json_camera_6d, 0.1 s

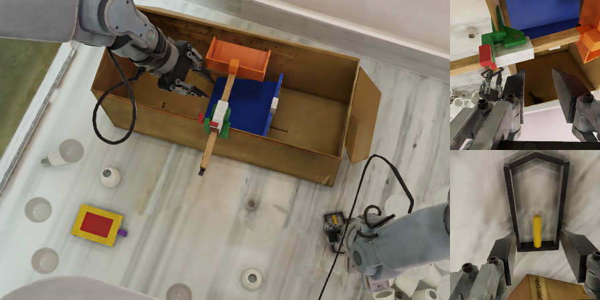R 254 166 1205, -7 -4 100, -98 18 -6, 43. L -32 -117 1000, 53 29 80, 37 -93 10, 27. Camera 1211, 0 -30 -95
{"right": {"position": [0.254, 0.166, 1.205], "rotation": [0.177, 0.983, 0.052, -0.982, 0.180, -0.059], "gripper": 0.043}, "left": {"position": [-0.032, -0.117, 1.000], "rotation": [-0.766, -0.239, 0.597, 0.365, -0.926, 0.098], "gripper": 0.027}}

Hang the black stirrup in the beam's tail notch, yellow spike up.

{"right": {"position": [0.254, 0.164, 1.196], "rotation": [0.177, 0.983, 0.053, -0.982, 0.180, -0.057], "gripper": 0.030}, "left": {"position": [-0.033, -0.113, 0.994], "rotation": [-0.756, -0.268, 0.597, 0.387, -0.919, 0.079], "gripper": 0.028}}
